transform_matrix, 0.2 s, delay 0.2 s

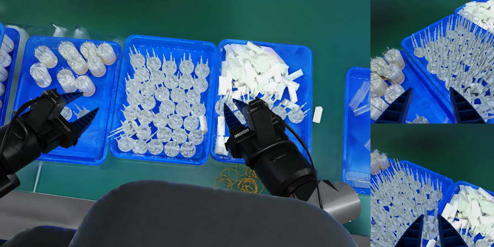R 347 -79 171, 71 50 -49, 57 -82 -1, 18. L 321 243 134, 68 -50 -53, -59 -80 0, 48. Camera 128 -7 931, 22 3 -98, 13 -99 0
right matrix: 0.413 0.566 0.713 0.347 0.272 -0.824 0.497 -0.079 0.869 -0.011 -0.494 0.171; gripper: 0.018
left matrix: 0.429 -0.594 0.680 0.321 -0.316 -0.805 -0.503 0.243 0.846 0.000 -0.533 0.134; gripper: 0.048

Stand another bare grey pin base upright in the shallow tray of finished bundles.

right matrix: 0.295 0.802 0.520 0.369 0.397 -0.598 0.697 0.001 0.869 0.001 -0.494 0.170; gripper: 0.012
left matrix: 0.359 -0.728 0.584 0.345 -0.383 -0.685 -0.619 0.127 0.851 -0.002 -0.525 0.147
